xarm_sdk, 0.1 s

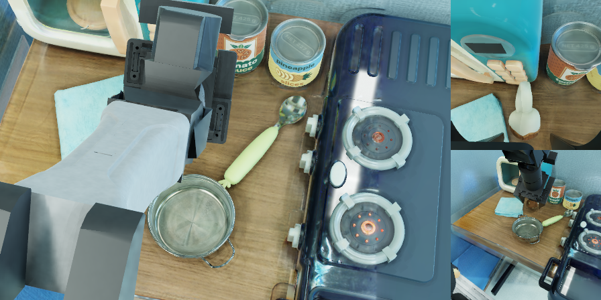R 406 18 37, 61 16 -78, 12 -99 -11, 66. Camera 71 -110 756, 39 8 -92, 20 -98 0
arm.set_servo_cartesian([406.2, 17.6, 36.8, -171.8, -38.1, 1.6])
arm.set_gripper_position(757)

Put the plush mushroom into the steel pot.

arm.set_servo_cartesian([422.9, 18.3, 34.5, -173.0, -39.7, 1.3])
arm.set_gripper_position(760)
